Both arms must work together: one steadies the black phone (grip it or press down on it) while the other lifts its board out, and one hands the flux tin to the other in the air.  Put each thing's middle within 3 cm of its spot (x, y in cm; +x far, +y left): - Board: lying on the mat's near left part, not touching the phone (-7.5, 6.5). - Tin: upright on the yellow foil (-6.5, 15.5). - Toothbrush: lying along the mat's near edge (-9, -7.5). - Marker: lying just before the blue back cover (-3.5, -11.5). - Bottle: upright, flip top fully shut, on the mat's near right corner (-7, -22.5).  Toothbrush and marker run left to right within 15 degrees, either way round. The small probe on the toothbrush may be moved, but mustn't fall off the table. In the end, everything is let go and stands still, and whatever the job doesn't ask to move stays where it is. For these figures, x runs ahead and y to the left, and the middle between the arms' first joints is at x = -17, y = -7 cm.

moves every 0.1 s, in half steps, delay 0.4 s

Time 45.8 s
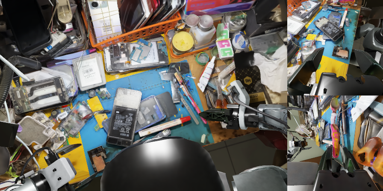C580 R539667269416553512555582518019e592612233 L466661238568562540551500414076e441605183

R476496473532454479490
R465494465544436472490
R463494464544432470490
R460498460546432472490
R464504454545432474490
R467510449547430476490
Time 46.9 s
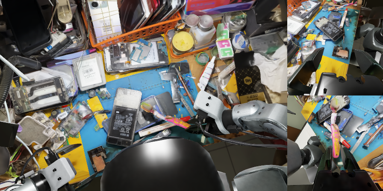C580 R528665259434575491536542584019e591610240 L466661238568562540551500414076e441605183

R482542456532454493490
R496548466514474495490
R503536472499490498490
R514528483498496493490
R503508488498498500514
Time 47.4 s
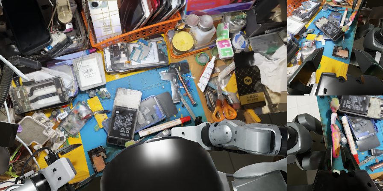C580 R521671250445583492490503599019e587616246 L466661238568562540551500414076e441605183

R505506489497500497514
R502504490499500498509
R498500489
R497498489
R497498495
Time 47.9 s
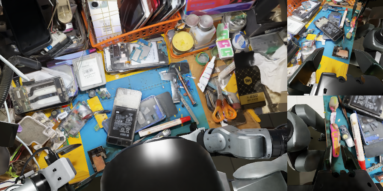C580 R521676247447584491483500599027e586618247 L466661238568562540551500414076e441605183

hold
hold
hold
hold
R505468512500504502500
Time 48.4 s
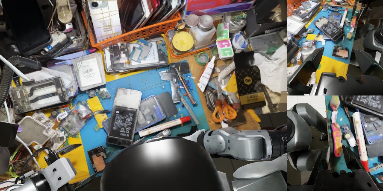C580 R521676245448585490483501599031e586617247 L466661238568562540551500414076e441605183

R511436521499510504500
R532432563501534515511
R546442589500556525511
R551456613500570533514
R549454646510572535509
R549456654514574534512
R556460658516576529508
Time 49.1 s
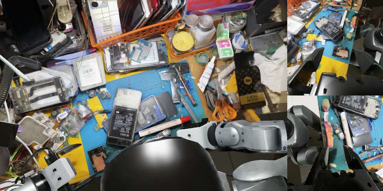C580 R527669252446584498495499600039e588604249 L466661238568562540551500414076e441605183

R553470663517576525510
R550476668518578521507
R539482670520578517509
R537486671519580513506
R533490654518572509507
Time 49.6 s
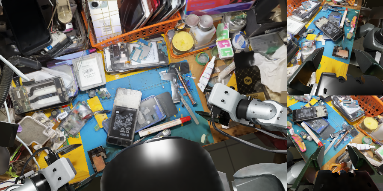C580 R538662277437572529542501591057e588591246 L466661238568562540551500414076e441605183

R534490640517564506500
R532488590512542501500
R525484549508522500500
R519480525506508499500
R511478521506504499500
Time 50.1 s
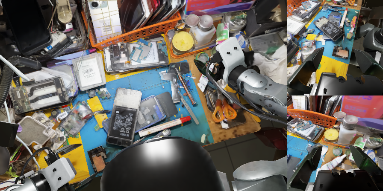C580 R543661313457557570586502551072e588606250 L466661238568562540551500414076e441605183

R509478521506504499500
R507478520508504500500
R504482515506504501500
R503488511
R501492506
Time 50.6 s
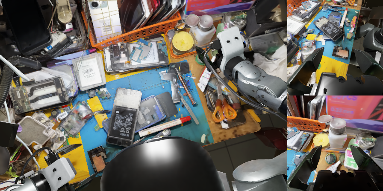C580 R546661319466556575592501540073e586611252 L466661238568562540551500414076e441605183

R501496502
hold
hold
hold
hold
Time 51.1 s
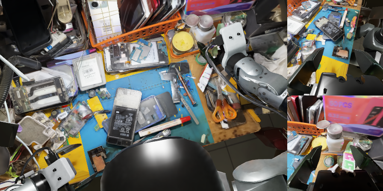C580 R547659321467554577592501539073e586611253 L466661238568562540551500414076e441605183

R491512520
R482524541
R480536555
R485546552497500495500
R494534532498500493500
R505520512498500493500
R507510498497498495467
R500506498499498498467
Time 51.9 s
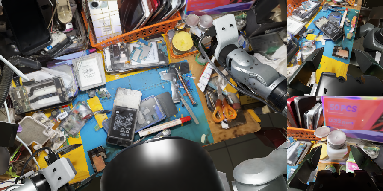C580 R542661329466552578592503538073e582615257 L466661238568562540551500414076e441605183

R499504498499498498481
R500504498499500498488
R500504498499500498488
R500504498499500498488
R500484498
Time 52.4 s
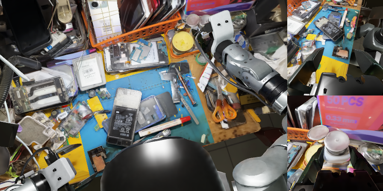C580 R542664332467553578592502538052e578618259 L466661238568562540551500414076e441605183

R500462498
R496446499
R488430505504498507490
R488446507504498507490
R488470505502500507490
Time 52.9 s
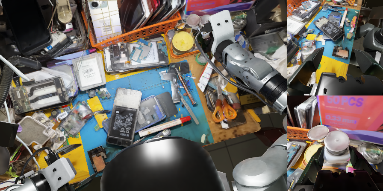C580 R543664331469555577592499538052e579617259 L466661238568562540551500414076e441605183

R488482505502500507490
R492482506505500505490
R492484506505500505490
R492484506505500505490
R494486507
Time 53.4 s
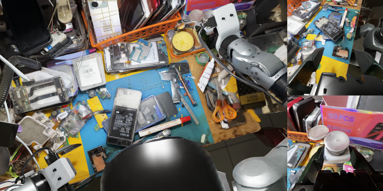C580 R543657331469557576592499539052e581612259 L466661238568562540551500414076e441605183

R495490503
R498494501
hold
hold
hold
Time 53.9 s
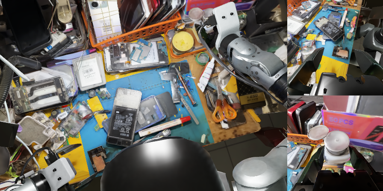C580 R542655331468555577592500538052e581612259 L466661238568562540551500414076e441605183

hold
R497500468500486500490 L525488525506498493484
R494498439500470500490 L548478549510498486484
R478498404500450500490 L581466575514496475467
R457496389501436502490 L595460585513492470475
R435496385501428502490 L608466582512490468469
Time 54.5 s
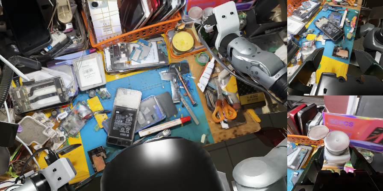C580 R542654331467554577592501539052e582611258 L466661239568561540551500414073e441606184

R424500391501424504490 L613474577508490469480
R416506397500424502490 L619488570505490470480
R420520396498426500490 L625500561500490473489
R428522406497434497490 L612512548498494481487
R434520414498440500490 L597516540500496490493
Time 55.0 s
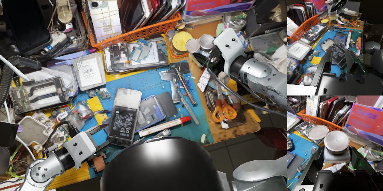C580 R536654310440554559570500572052e588605251 L484652258575543551554506416024e437615194

R464516444497464497490 L554514521
R487516468495482497490 L523512508
R499512485495496497490 L504506499
R500512490
R500512490 L504496501
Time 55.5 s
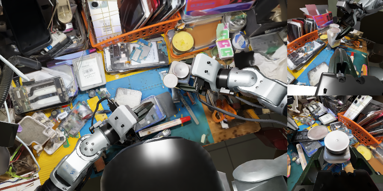C580 R520655292418552523527499596052e587607252 L508650272577525558560499420000e443637208

R500512490 L502494500
R500508492 L502494500
R499506494 L502494500
R501504496 L502496500
hold
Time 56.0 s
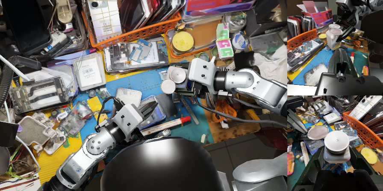C580 R519656290418554519523500597052e586608252 L509652273577527558561499421000e445639210

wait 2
L515496516500502500500
L529492532500504500500
L531484534495504503500
L523480524488502505500
L519466517487502509500
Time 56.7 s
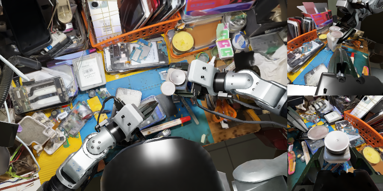C580 R519656289418554518523501597052e586608252 L510651273577526558560500420000e445639212

L517454514487500509500
L522468520485500513500
L528482527482500516500
L525510531482500516500
L520530528482498516500
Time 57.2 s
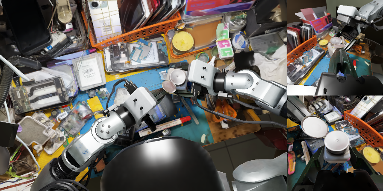C580 R519657289418554518523501597052e586608252 L515645280578528556558502419000e448641223

L511542521484498515500
L513540515489500512500
L503528511492498506500
L500512508
R496496501 L497506503
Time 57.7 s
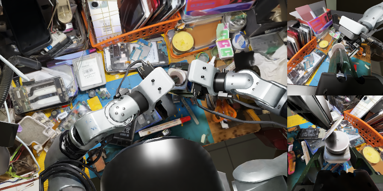C580 R519657289418554518523501597052e587608252 L521641286574542553558501419000e456638240

R496496499 L497506503
R496496501 L497506503
R496496501 L497506503
R496496499 L497504503
R496494499 L498504501
